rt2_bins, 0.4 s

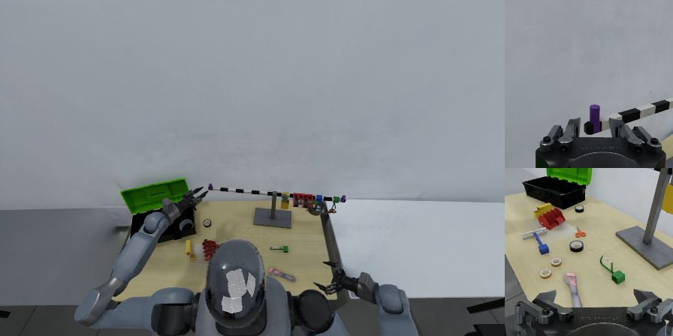R 184 -322 202, 47 67 -57, 82 -58 0, 103. L 586 241 309, 77 -60 -21, -61 -79 -1, 40. Camera -111 -51 1242, 68 2 -74, 0 -100 -3

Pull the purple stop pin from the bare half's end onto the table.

0 128 128 128 128 128 128 0 144 114 123 128 128 128 156
